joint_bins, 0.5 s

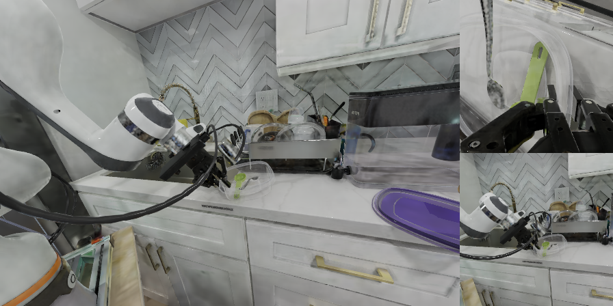R joints -20 -19 16 -161 -68 165 8, 446 -40 22, 46 -37 -81, -64 50 -59, 18. Camera 239 -397 275, 53 78 -33, 80 -59 -12

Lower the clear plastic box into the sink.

134 120 123 125 146 125 110 53
